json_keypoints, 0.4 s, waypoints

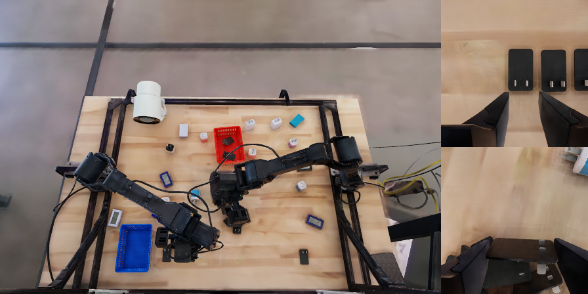R -91 -3 57, -25 37 -90, 95 26 -16, 52. L -224 116 68, -26 0 -97, 1 100 0, 23. Camera -302 15 1041, 41 -1 -91, 0 -100 1
{"right": {"points": [-61.2, -47.1, 164.3, -125.7, -12.7, 62.5, -56.8, 6.2, 50.9]}, "left": {"points": [-193.1, 115.8, 184.1, -224.3, 138.1, 68.3, -224.7, 94.8, 68.2]}}

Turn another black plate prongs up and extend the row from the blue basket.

{"right": {"points": [-59.9, -48.8, 174.0, -119.4, -12.7, 71.4, -59.7, 3.0, 61.4]}, "left": {"points": [-193.4, 115.3, 185.3, -224.8, 136.9, 69.5, -225.1, 94.5, 69.5]}}
